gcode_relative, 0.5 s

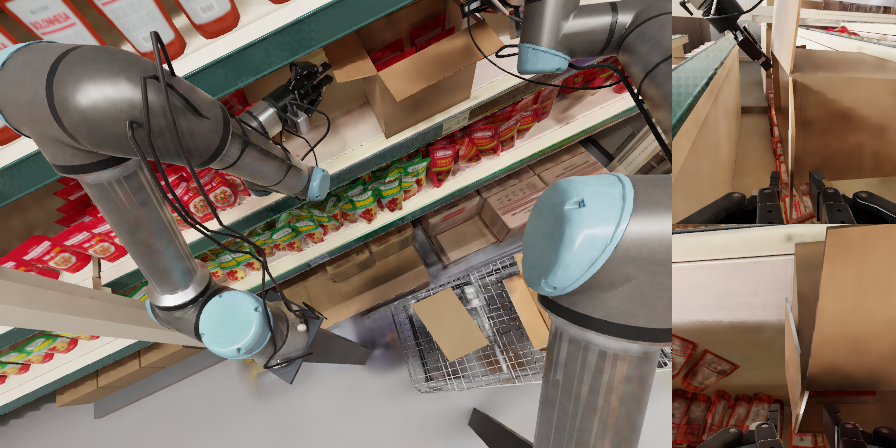R 844 191 255, 55 52 -66, -71 70 -4, 39. L 574 449 253, 96 -25 -15, -14 5 -99, 27. Camera 79 26 771, 27 37 -89, 45 -86 -23

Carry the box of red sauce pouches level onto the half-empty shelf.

T1 G91 G1 X-3.7 Y-7.7 Z7.0 A0.0 B0.0 C0.0 S39.6
T2 G91 G1 X-8.3 Y0.2 Z-0.6 A0.0 B0.0 C0.0 S28.0
